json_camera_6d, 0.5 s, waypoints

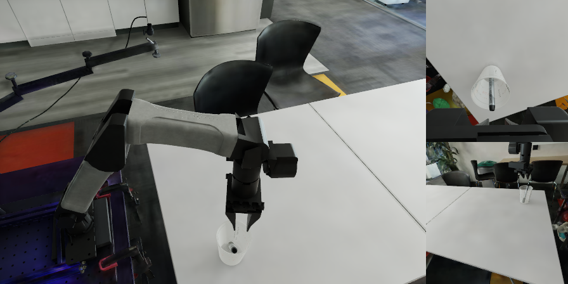R 66 198 624, 0 72 69, 100 6 -7, 27. Camera 773, 2 -69 -73
{"arm": {"position": [0.066, 0.198, 0.624], "rotation": [0.089, -0.687, 0.721, 0.996, 0.058, -0.068], "gripper": 0.027}}

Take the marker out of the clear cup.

{"arm": {"position": [0.060, 0.208, 0.627], "rotation": [0.081, -0.678, 0.730, 0.996, 0.089, -0.027], "gripper": 0.027}}
